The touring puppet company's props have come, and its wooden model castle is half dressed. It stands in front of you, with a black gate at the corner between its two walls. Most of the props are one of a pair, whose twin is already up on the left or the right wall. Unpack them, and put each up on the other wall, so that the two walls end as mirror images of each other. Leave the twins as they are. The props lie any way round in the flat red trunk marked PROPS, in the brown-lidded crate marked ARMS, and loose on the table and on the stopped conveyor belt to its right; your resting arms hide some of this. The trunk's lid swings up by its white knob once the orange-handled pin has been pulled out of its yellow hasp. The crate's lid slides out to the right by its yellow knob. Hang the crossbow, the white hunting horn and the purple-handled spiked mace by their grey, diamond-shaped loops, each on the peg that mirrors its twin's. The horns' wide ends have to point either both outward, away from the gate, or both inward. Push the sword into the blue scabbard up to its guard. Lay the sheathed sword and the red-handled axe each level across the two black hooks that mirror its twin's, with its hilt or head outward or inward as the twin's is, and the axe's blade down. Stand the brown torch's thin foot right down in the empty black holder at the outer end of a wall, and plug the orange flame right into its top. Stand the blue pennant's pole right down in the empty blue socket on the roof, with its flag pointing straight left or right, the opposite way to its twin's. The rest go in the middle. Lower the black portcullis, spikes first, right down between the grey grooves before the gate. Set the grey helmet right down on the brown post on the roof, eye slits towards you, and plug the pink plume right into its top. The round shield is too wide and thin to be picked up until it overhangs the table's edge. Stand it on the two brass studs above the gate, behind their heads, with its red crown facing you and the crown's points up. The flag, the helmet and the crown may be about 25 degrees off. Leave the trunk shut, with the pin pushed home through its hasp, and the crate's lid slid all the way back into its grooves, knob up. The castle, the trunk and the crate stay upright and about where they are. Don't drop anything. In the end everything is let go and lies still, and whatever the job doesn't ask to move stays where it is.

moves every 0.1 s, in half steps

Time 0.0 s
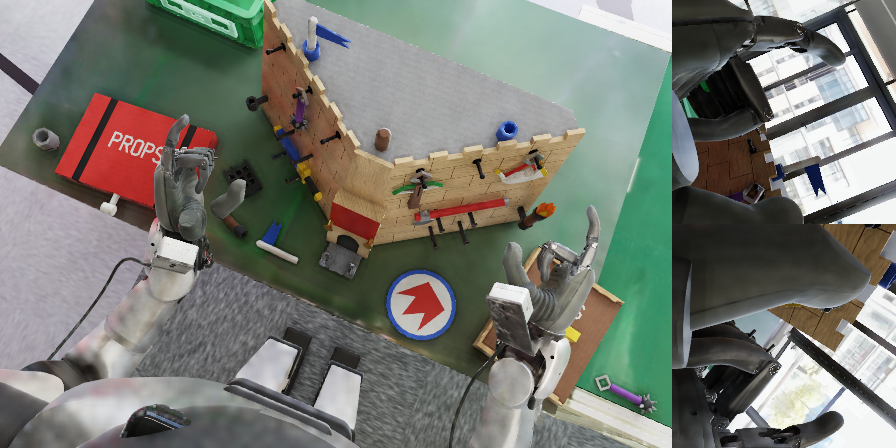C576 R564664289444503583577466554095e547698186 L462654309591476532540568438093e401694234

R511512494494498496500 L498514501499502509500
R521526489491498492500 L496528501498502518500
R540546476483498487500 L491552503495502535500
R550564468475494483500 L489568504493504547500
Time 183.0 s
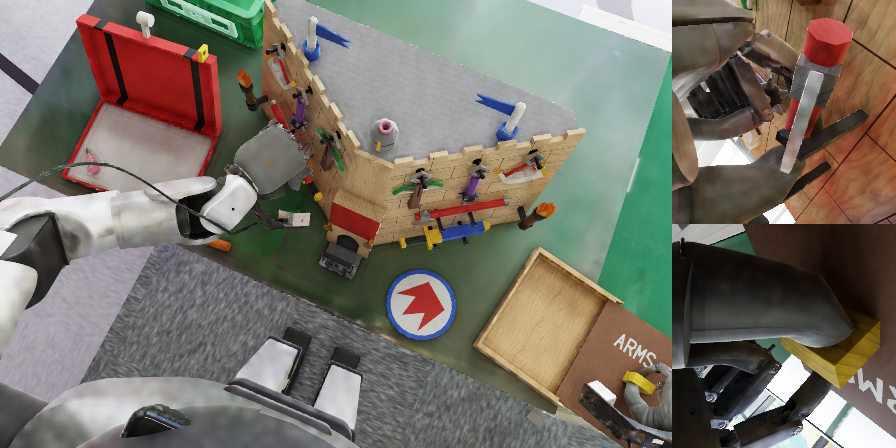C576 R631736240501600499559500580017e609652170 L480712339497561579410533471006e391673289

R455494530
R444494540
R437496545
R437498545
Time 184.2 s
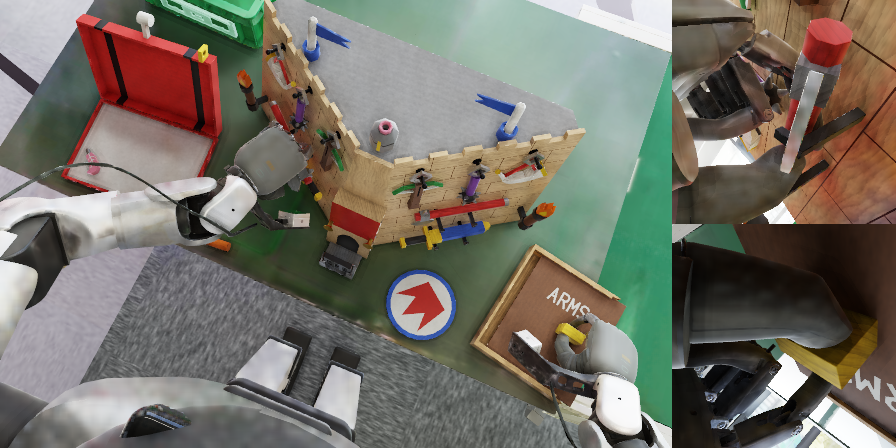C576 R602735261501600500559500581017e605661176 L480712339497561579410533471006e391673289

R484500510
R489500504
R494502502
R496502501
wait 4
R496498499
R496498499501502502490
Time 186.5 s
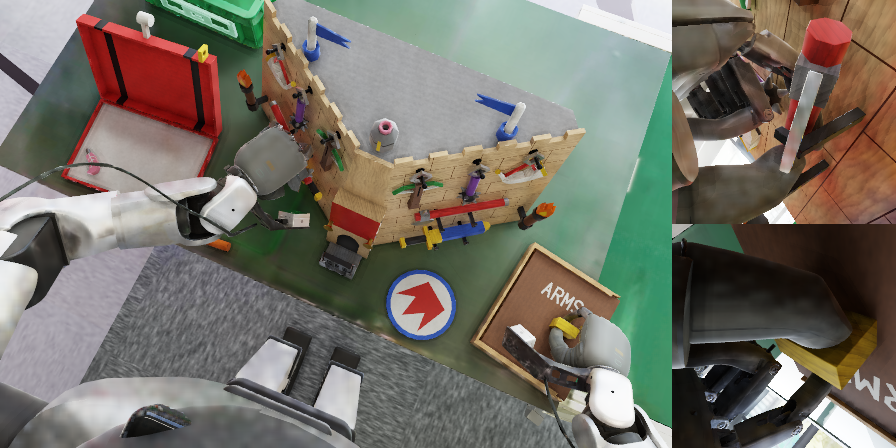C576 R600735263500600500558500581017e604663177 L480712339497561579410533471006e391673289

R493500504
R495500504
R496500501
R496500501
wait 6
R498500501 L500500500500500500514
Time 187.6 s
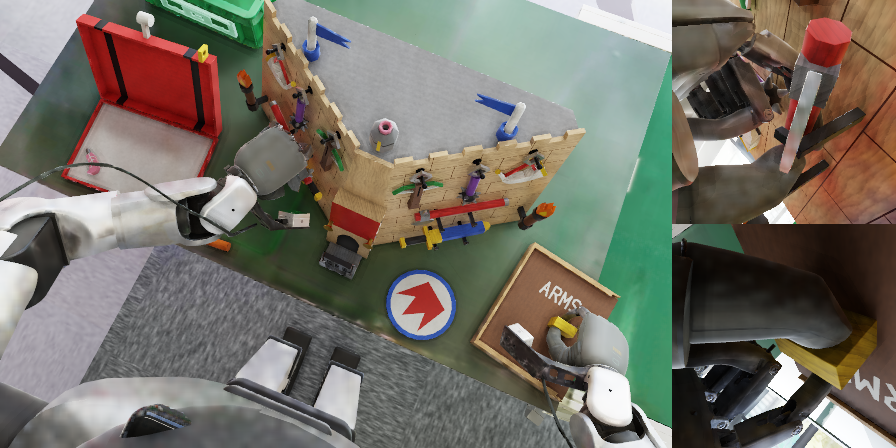C576 R599735264500600500558500581017e604663177 L480712339497561579410533471007e391673289

R497500503 L500500500500500500510
R497500503500500500522 L497500499500500500511
R498500501500500500522 L497500497500500500508
R497498497500500500513 L497500497500500500510
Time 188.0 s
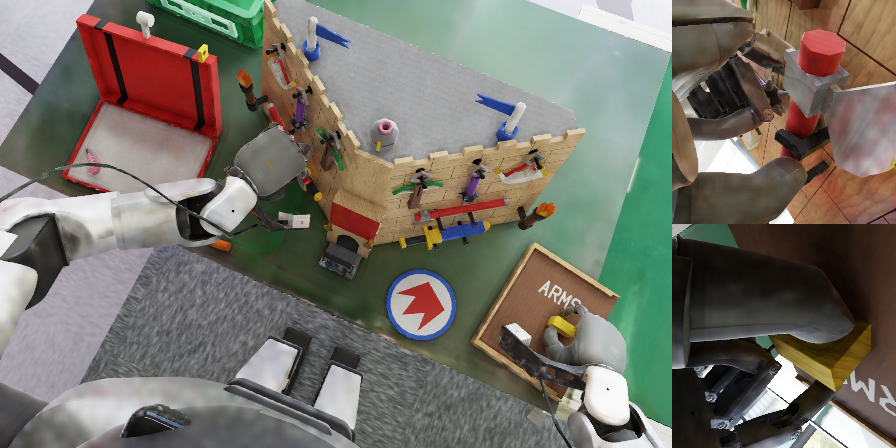C576 R598735264500600500558500581030e604664177 L480712339498561579410533472016e391673289

R498494494 L494500500500500500508
R502480493e498498482 L494500500500498500505
R505466496e501492478
R503460501 L498494494
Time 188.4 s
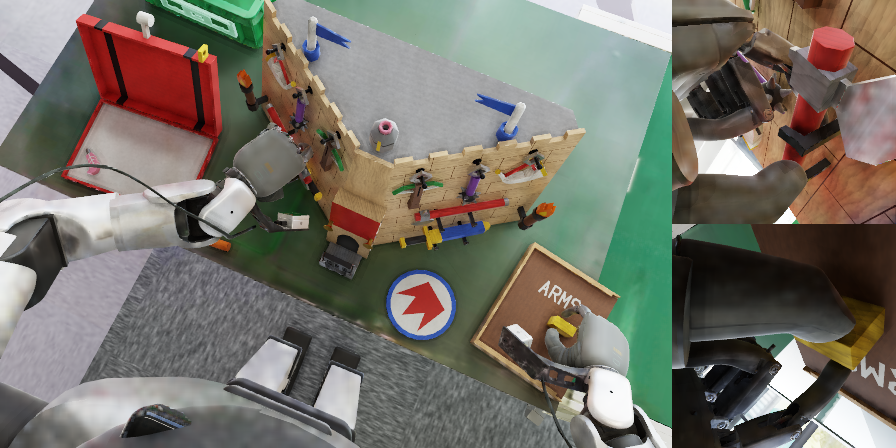C576 R597731263500600499558501582030e604663175 L479712338497561579410533471021e390674289

R501462502 L500486487
R484468510505502503500 L498482482
R468472519508504504500 L497482480
R436484524508506506512e472544499 L497482480
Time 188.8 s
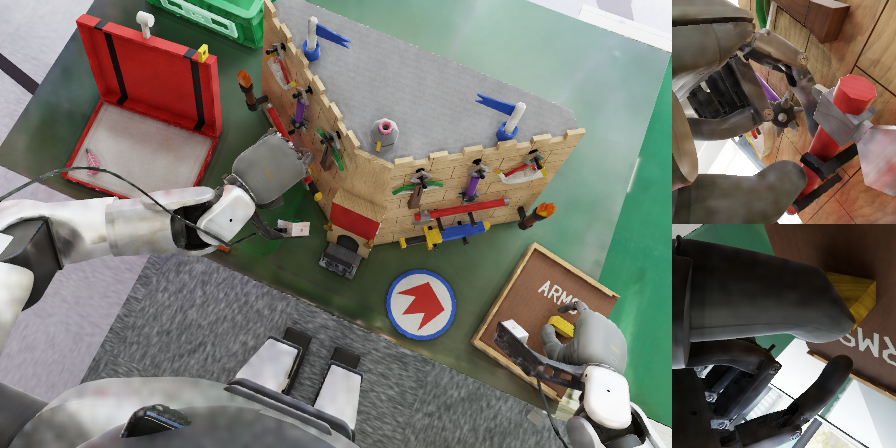C576 R592725266498600502559499580033e602664174 L480708334497561579410533471021e389674288

R415492524509506508512e433588483 L497482480
R396504516506508513518 L496490489
R389512510505512515514 L497498499
R387516509504514513519 L497500503
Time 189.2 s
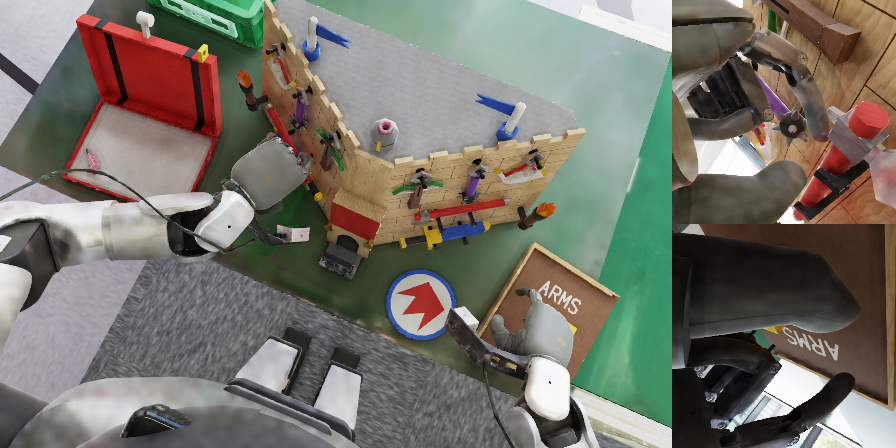C576 R570726270492599507564500577053e581684171 L480707332498561579410533471021e388674288

R388518506502516512515 L497500503
R387522504500518513517 L497500503
R389524504498518513512 L497500503
R407526500496518512506 L497500503
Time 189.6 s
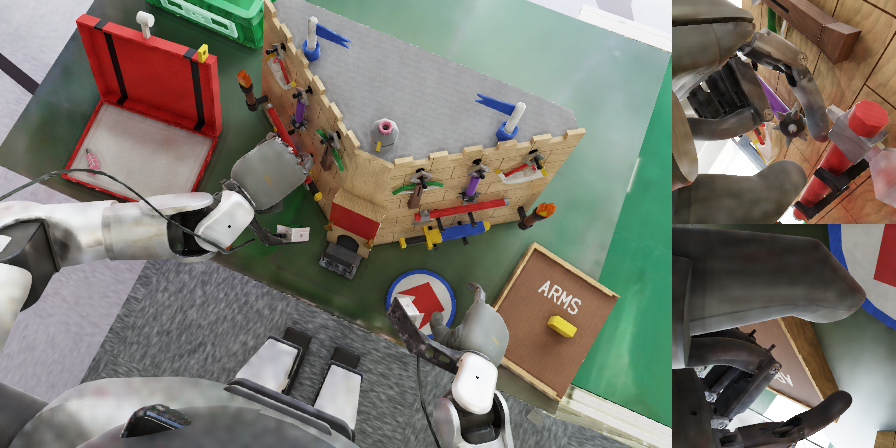C576 R547730271485599508572505569070e551696171 L480707332498561579410533471021e388674288

R421524497493516511500e373506505 L497500503
R447520495494514508500
R465516495496510508500
R488512496496506501500
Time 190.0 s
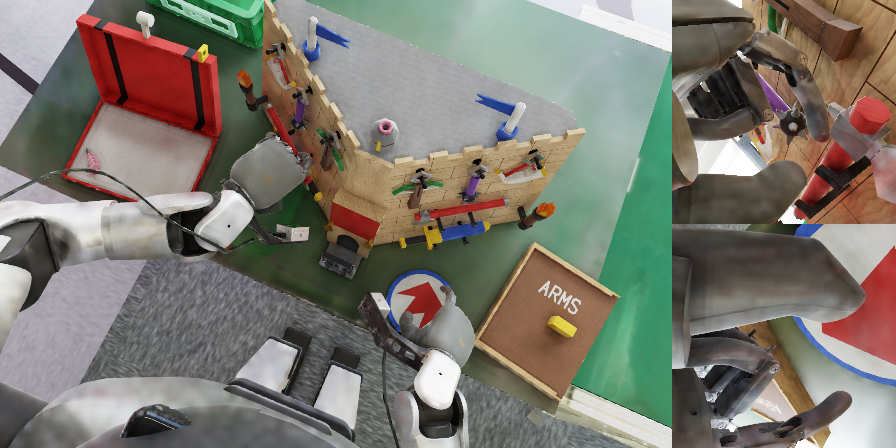C576 R536733271481598507577511563071e534696172 L479707332497561579410533471021e388674288

R497506499e481498500
R504504499
R503504497
R505504496
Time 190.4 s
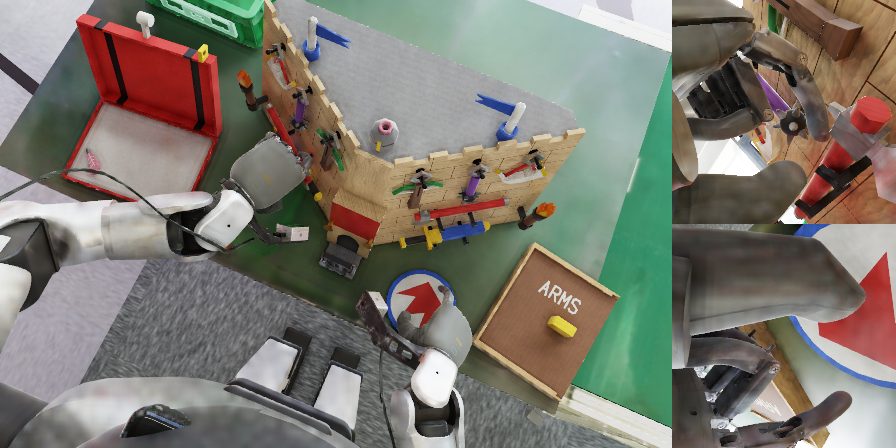C576 R536733271481598506577511563071e532696173 L479707332497561579410533471021e388674288

R505504496
R505504496
R503504497
R506502498
R506502498
R504502499
R504502499
R504502499
R504502499
R504502499
R504502499
R504502499
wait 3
R498516501 L485496501498500501500
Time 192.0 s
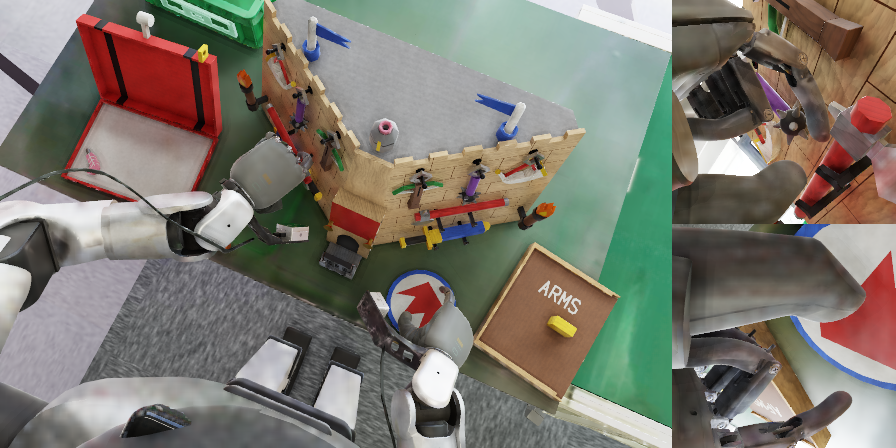C576 R536734271481598506577511562071e532696173 L479707332497562579410533471021e387673288

R496532501 L471494501496500499500
R498532501 L456496502493498498500
R499524503 L452498502490498497500
R501512502 L434504503489496498500
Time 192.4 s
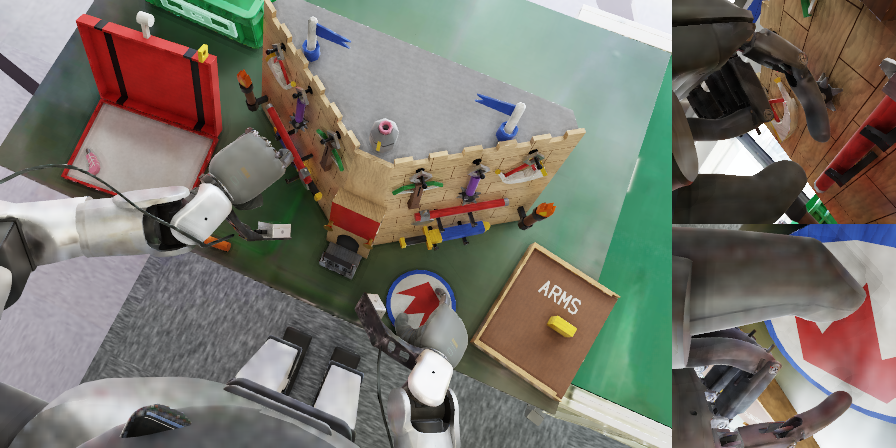C576 R535740271481598506577511562071e532696173 L470706333497566575411533467021e379670287

L418508507484494497500
L398520509480492498500
L386526513478490499500
L382534513477488501500e430472462
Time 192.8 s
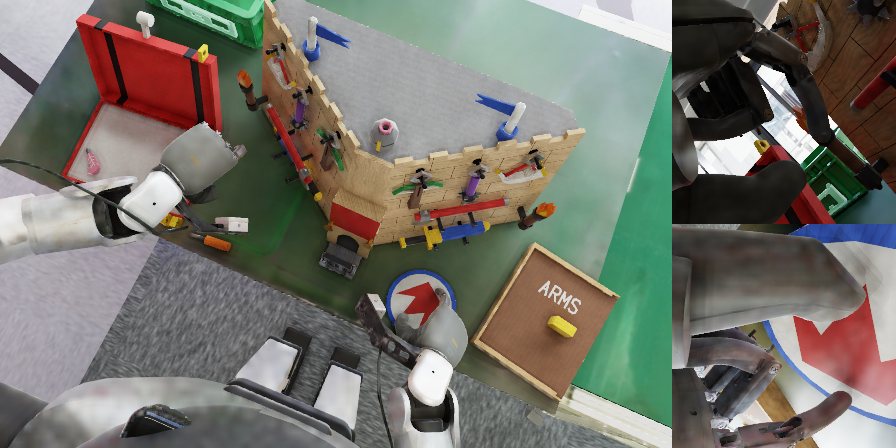C576 R536740271481598506577511562071e532696173 L449710336494577564414529457021e364664283

L384536514480488503500e438474462
L382540513477488501505
L380540513477488501505
L382538513478488503500
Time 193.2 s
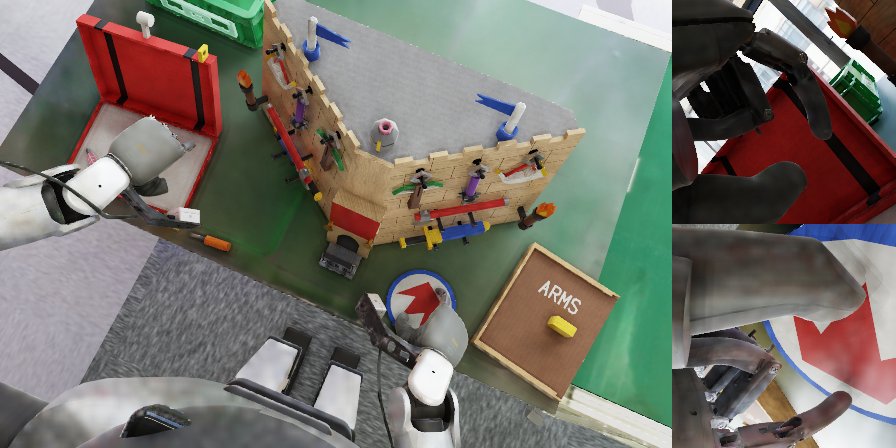C576 R536740271481598506577511562071e533696173 L425717338489586550418521446024e354657277

L384538512478488503500
L384536512480486503500
L381538511480486503500
L382538506480486503500
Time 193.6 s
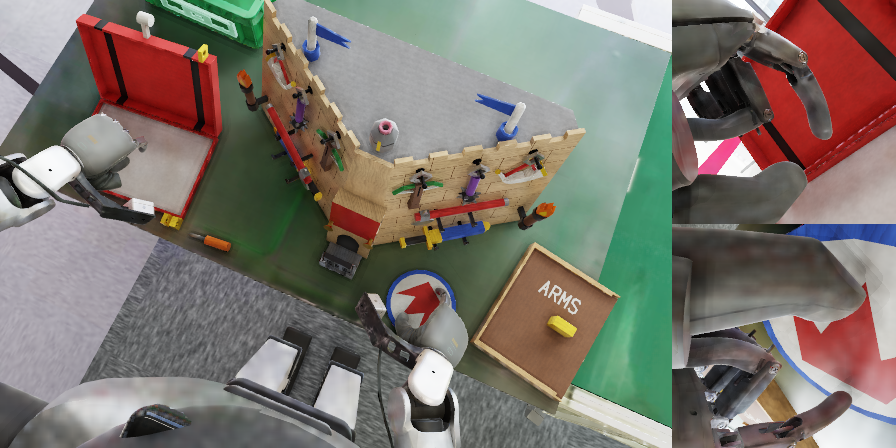C576 R536740271481598506577511562071e533696173 L401725341484593534424511436024e349651275

L382536506480484503500
L398534505481486500500
L411530505485488501500
L439524502489490499500
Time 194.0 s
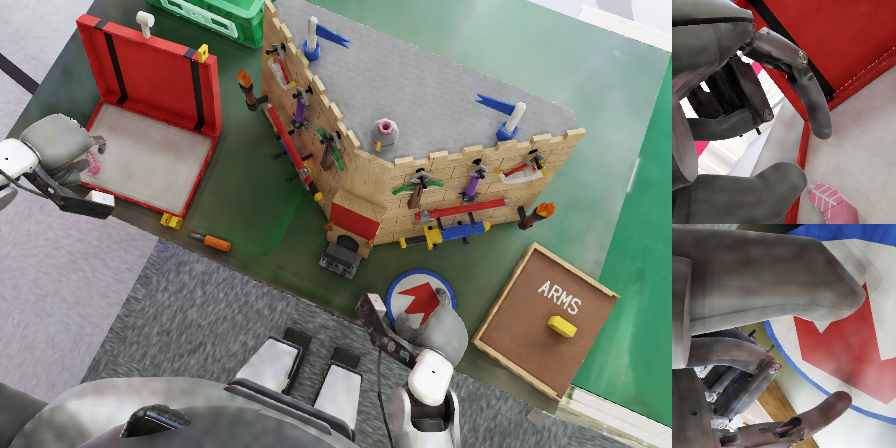C576 R536740271481598506577511562071e533696173 L380731342481596521430502428024e347650274

L466520499491492499500
L489512499
L500504500
L504502499
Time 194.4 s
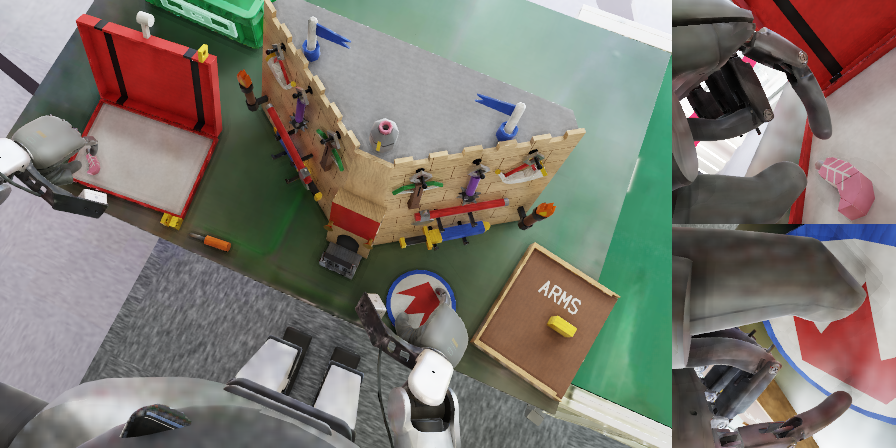C576 R536740271481598506577511562071e533696173 L377733342481597518432500426024e348651274

L504502499
L504502499
L504502499
L504502499
L504502499
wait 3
R500504500
R500508500
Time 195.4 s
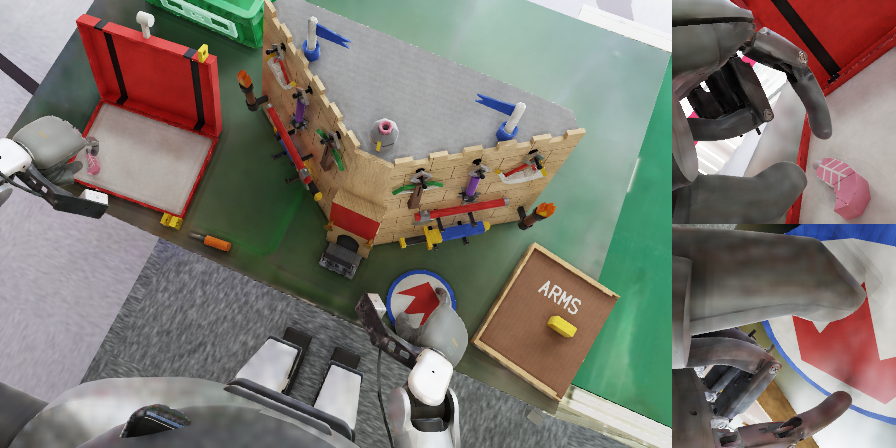C576 R536741271481598506577511562071e533696173 L378733342481597517432500426024e348651274

R500510500
R500510500
R500500500
R500500500500500500500
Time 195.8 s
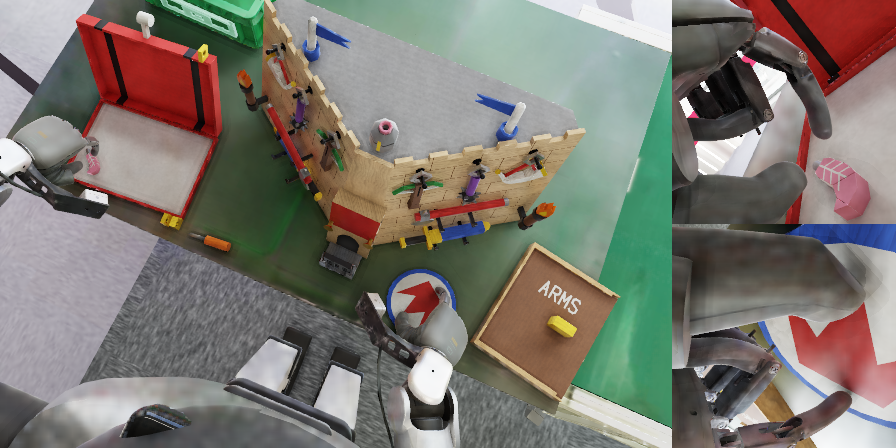C576 R536741271481598507577510563071e533696174 L378733342481597517432500426024e348651274

hold
hold
hold
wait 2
R500504500
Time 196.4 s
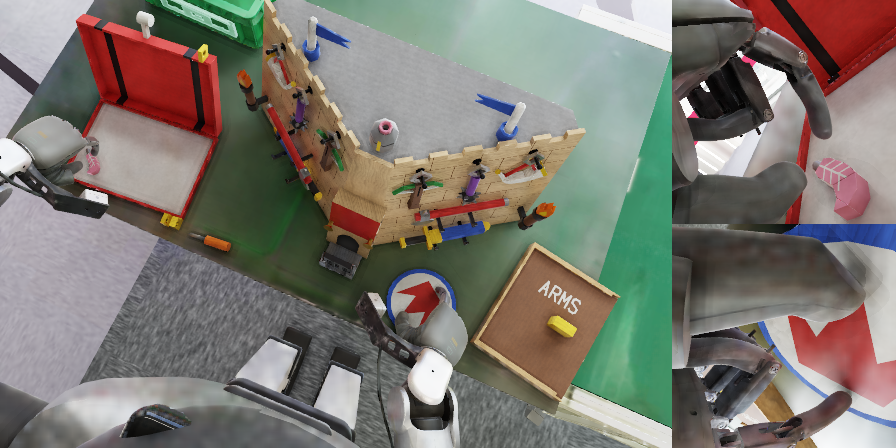C576 R536741272481598507577510562071e533696174 L378733342481597517432500426024e348651274

hold
hold
hold
R497508499
R497510499
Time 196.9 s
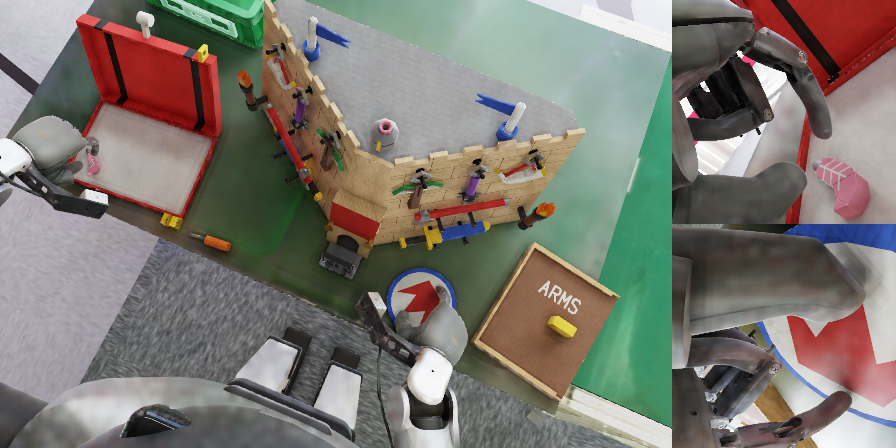C576 R536741272481598508578510562071e533696174 L378733342481597517432500426024e348651274

R499508496497494499500
R499506492496488499500
R501506489494484500500
R502506487493484498500
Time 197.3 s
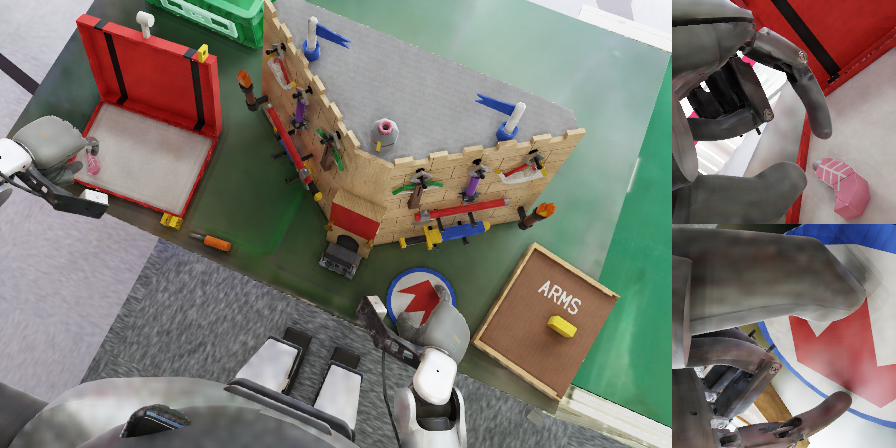C576 R536741272482598505572510569071e536696173 L378733342481597517432500426024e348651274

R502506489493484498500
R501506489495486497500
R501506489495486497500
R500506487495484497500
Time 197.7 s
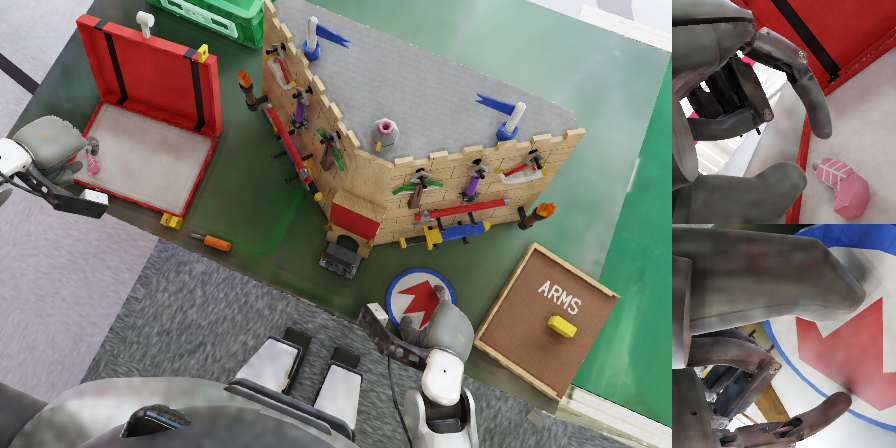C576 R537741270483599502565510576071e542697173 L378733342481597517432500426024e348651274

R501506489495484497500
R501506489495484497500
R502506489495484497500
R502506489495484497500
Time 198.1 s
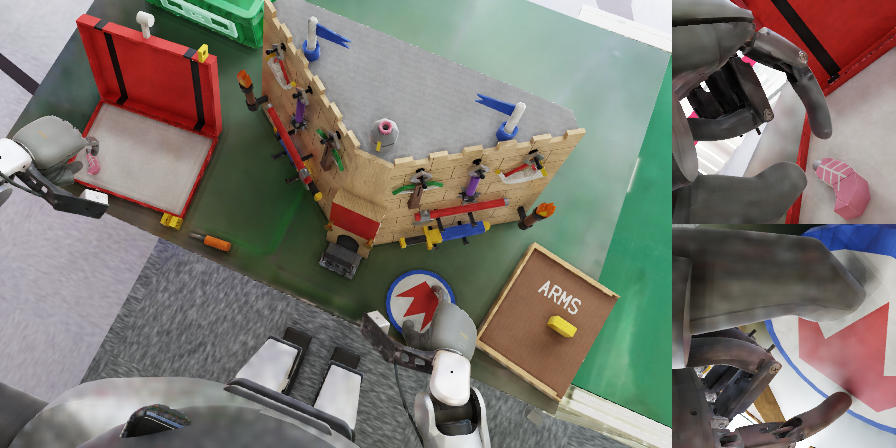C576 R537741269485599498556510582072e547696172 L378733342481597517432500426024e348651274

R502506489495486497500
R502506489495486497500
R501506489497484497500e540496501
R501508489497484497500e546494504
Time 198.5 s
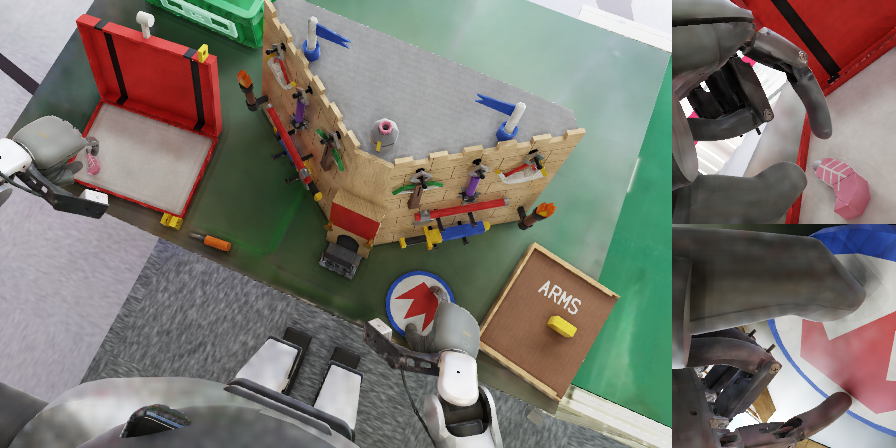C576 R537741268486599496547510588072e554696173 L378733342481597517432500426024e348651274

R502508489496484495500
R504508488494484496500
R504508488494486496500
R504508488496486495500
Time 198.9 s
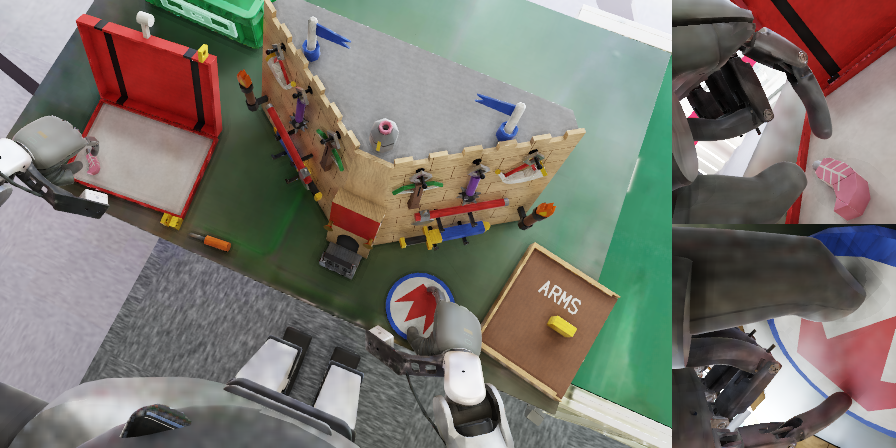C576 R538741267489599494537510592072e560695174 L378733342481597517432500426025e348651274

R504508488496484495500e541490507
R506508487496484495500e545488508
R507508489496486493500
R507506489496486495500
